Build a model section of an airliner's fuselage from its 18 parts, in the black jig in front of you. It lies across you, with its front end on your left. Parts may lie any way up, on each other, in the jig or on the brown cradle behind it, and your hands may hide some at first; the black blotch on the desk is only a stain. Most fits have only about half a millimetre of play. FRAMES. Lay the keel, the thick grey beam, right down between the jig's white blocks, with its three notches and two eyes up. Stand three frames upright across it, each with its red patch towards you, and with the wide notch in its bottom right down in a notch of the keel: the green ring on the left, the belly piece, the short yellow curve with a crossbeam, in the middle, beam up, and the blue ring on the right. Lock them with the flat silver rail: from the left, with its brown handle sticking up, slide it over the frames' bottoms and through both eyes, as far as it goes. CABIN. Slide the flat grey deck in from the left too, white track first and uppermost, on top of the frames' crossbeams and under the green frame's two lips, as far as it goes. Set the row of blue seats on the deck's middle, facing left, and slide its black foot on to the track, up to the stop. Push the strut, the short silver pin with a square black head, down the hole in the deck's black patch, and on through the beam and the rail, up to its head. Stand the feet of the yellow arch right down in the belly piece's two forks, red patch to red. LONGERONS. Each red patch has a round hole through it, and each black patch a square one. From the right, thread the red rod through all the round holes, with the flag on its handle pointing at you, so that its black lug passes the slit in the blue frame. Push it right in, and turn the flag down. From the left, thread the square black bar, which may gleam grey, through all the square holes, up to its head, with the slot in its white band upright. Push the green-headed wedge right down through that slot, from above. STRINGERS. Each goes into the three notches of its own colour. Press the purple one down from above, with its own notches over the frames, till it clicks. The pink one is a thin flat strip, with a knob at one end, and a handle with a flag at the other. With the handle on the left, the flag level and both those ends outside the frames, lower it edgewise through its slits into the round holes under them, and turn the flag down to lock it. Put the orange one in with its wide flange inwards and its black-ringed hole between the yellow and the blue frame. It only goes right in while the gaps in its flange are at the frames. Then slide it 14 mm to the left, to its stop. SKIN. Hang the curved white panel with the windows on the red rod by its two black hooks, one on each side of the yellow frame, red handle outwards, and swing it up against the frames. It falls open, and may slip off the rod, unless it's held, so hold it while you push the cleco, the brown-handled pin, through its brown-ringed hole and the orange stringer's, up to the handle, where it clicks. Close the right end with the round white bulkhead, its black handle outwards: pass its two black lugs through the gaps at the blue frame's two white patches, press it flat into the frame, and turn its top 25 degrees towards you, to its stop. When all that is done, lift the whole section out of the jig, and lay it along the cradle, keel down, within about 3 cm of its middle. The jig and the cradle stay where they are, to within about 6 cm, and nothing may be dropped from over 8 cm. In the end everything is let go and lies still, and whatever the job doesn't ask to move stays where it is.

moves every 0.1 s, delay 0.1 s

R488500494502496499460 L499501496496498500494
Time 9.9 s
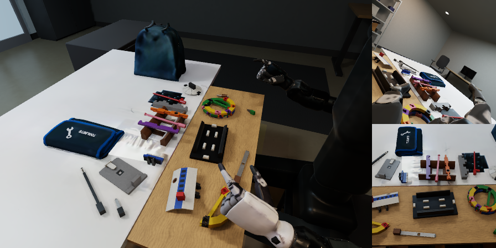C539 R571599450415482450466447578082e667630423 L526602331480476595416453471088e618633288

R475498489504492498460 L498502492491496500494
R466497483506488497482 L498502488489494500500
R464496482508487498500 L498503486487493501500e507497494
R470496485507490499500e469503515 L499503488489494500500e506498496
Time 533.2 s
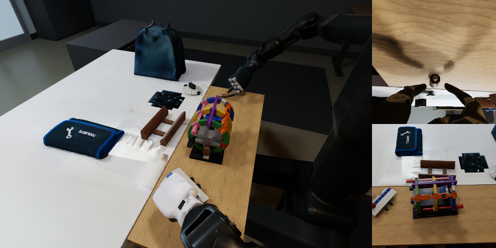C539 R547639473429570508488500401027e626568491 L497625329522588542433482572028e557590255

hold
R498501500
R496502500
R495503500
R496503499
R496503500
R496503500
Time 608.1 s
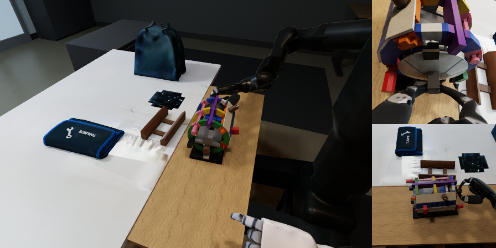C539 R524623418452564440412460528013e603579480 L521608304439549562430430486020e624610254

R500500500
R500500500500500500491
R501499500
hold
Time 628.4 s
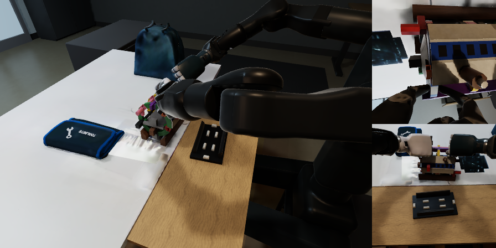C539 R487608429430571508473485405010e576551462 L473608400437572529541500591009e521548318

R501511501 L500511498
R500500500500500500495 L500500500500500500495
R500500500 L500500500
R501502500 L501502500
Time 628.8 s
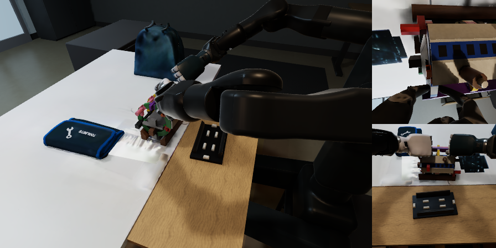C539 R486608429429570508473485405010e576551461 L473608400437572529541499591009e521549318

R500502500 L502503500
R501502500500500500522 L502503500500500500522
R501502500500500500522 L502503501500501499522
R501502500500500500513 L502503501500501499514
R502506502 L502506498
R502506502 L503506498
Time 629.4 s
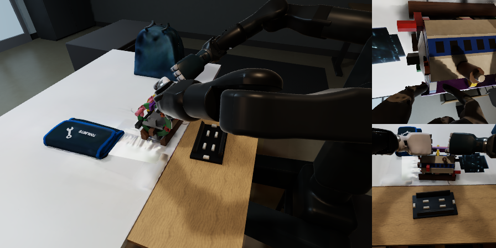C539 R486606429428569507474483405022e576551461 L472607401436571530541498591022e521548318

R502505501 L503504499
R501504501 L502503500
R501503501 L501502500
L501502500
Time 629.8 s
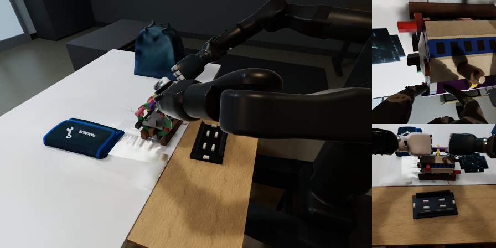C539 R486607429429570508474483405022e576551461 L472608401437572530541499591022e521548318

L501502500
hold
hold
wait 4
R510490500 L506488498
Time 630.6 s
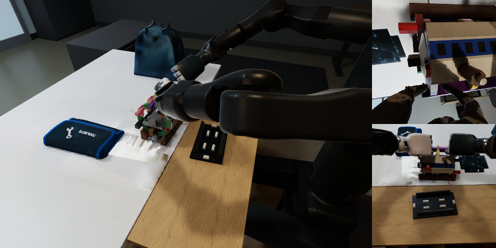C539 R486607429429570508474483405022e577550463 L472608401437572530541499591022e521547317

R520480500 L512475497
R528475504495502500500 L516471488504497498500
R531474509491505501500 L515471479508494496500
R532484514486508500500 L514484468512490494500
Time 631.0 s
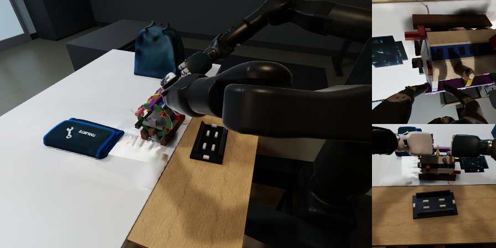C539 R494603428430571506472480406022e581546468 L479602399439573531541495591022e521544311

R531492516482509500500 L512496461513488493500
R531499518481509499500 L514505457514488491500
R533504517481509498500 L514508457514488490500
R532502516481509498500 L514508457514487489500
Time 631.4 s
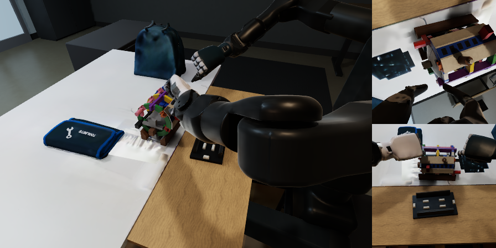C539 R507599433430572496461457418022e595548479 L485599386441572537524472593022e524547292

R532502516481510498500 L514508458514487489500
R532502516481510498500 L515507459514488490500e521530451
R532502515481509498500e539521518 L516508459514488490500e525533452
R532502515481509499500e540521516 L515510457514487489500
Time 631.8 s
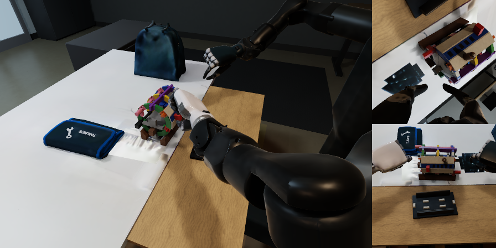C539 R518599437431571485452439437022e607553487 L491599373444570544507450587022e530555275

R533504517480510498500 L516513456514487489500
R534506517481510497500 L517511458513487490500e534533459
R533504516481510498500 L517510459513487490500e542543458
R532503515481510498500 L517513457514487488500
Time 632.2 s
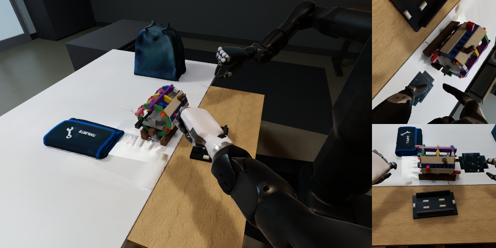C539 R528599441430567476445428459022e619558491 L496599361445567550490436576022e540565262

R532504515482509498500 L518518455513487487500
R533504515482509498500e537512505 L519517456513487488500e554539468
R533504514481510498500e537512503 L519514457514487488500e556536472
R534505513481510497500 L520516458514487487500
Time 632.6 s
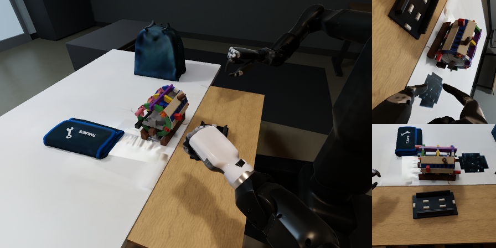C539 R541598447427560468440421489022e633562493 L501601344444563554468423556022e559580249

R534506513481509497500 L522517460514488487500
R533503513481508498500 L521514461514488488500
R533503513481509498500 L519512461514487489500e553518486
R531503513482509497500e535506497 L519512462513488489500e553516488
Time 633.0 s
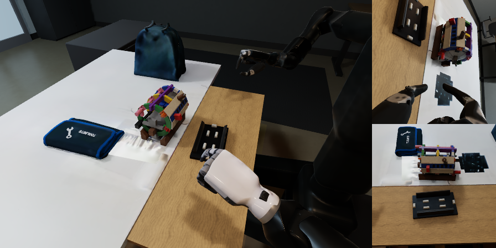C539 R553598451424552462439423518022e644564493 L508604330444559559451420534022e577588243

R530503512483508497500e535507496 L520512462514488489500
R528505511485507498500 L521510462514488489500
R523507508488506498500 L519510466513489490500
R514503505493504498500 L514508478508493493500e540511500
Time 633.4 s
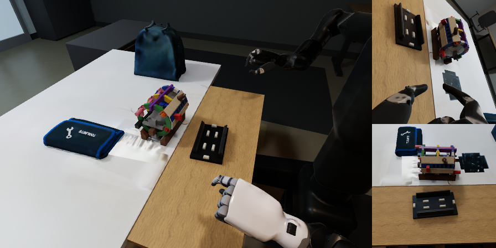C539 R562599455421545459440430538022e654565493 L514606317442554562437422509022e593591240

R506500502497502499500e514506497 L511506482506494494500e538514503
R502498501e512508496 L510504481508494495500
R502501501 L509504482507494495500
R502503500 L508505485505495495500
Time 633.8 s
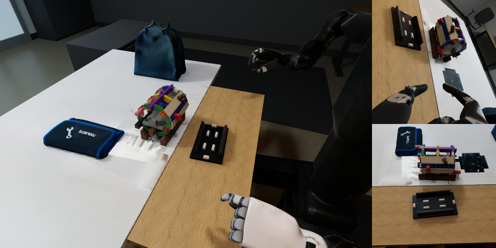C539 R564599456420545460440431541022e658566492 L518608310441552563432426497022e604594240

L505502491503497497500e520509505
Re507508497 L504501494502498498500e520511507
Re509510496 L503501493503497498500
L504501492503497498500
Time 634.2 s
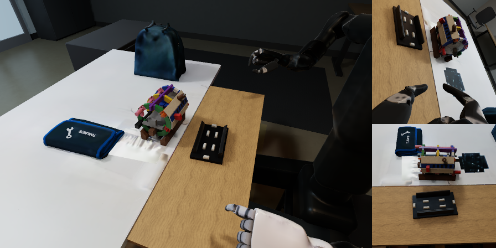C539 R563598456420544460441430541022e659568491 L519608307440551562431429492022e611596241

R501503500 L504501493503498498500
L504501493503498498500e516507506
L503500494503498499500e516509508
Re507507497 L502501496502498499500
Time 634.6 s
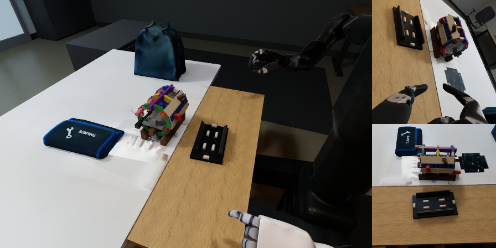C539 R564599456420545459440431541022e660569491 L520608305440550563429430488022e614597242

Re506506497 L501501498
hold
hold
hold
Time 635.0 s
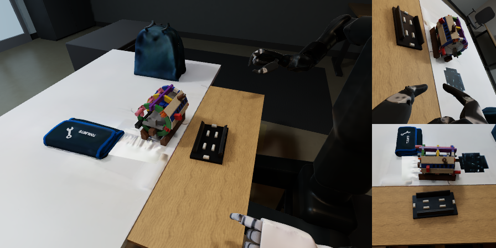C539 R563599456420545459440431541022e661570490 L521608304439549562429431486022e617599243

hold
hold
hold
hold
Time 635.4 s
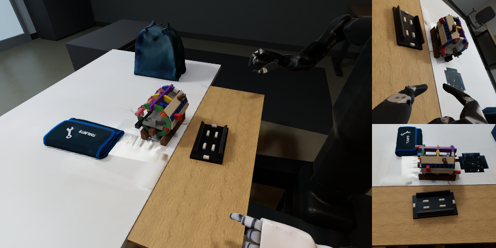C539 R564599456420545459440431541022e661570490 L521608304440549562429431486022e617599243

hold
hold
hold
hold
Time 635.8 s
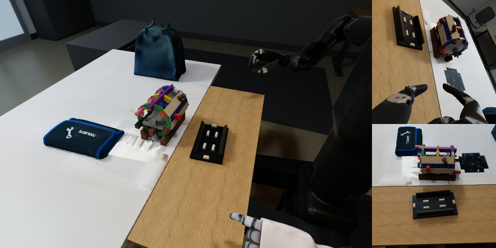C539 R564599456420545459440431541022e661570490 L521608304440549563429431486022e617599243

hold
hold
hold
hold
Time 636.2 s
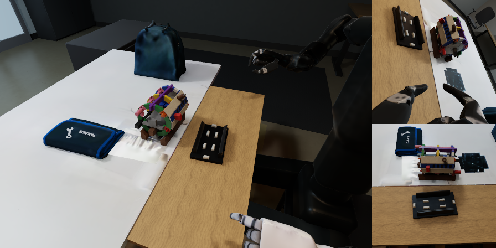C539 R564599456420545459440431541022e661570490 L521608304440549563429431486022e617599243

hold
hold
hold
hold
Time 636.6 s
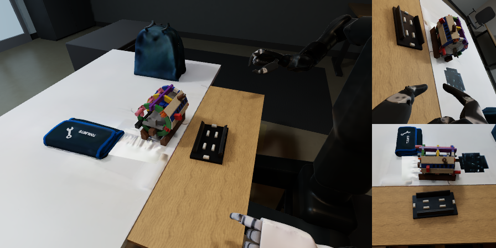C539 R564599456420545459440431541022e661570490 L521608304440549563429431486022e617599243

done
